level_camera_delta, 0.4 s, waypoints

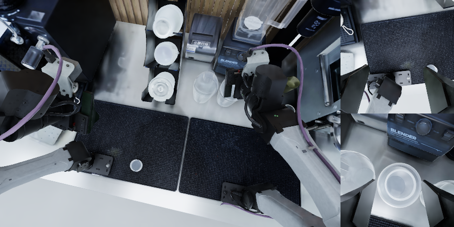R 233 560 308, -3 50 87, 99 -8 8, 72. L -240 459 164, 22 77 59, 94 1 -35, 86. Camera 740, 0 95 32, 100 0 0

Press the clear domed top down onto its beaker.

R499496503502500499499 L500500500501501500501
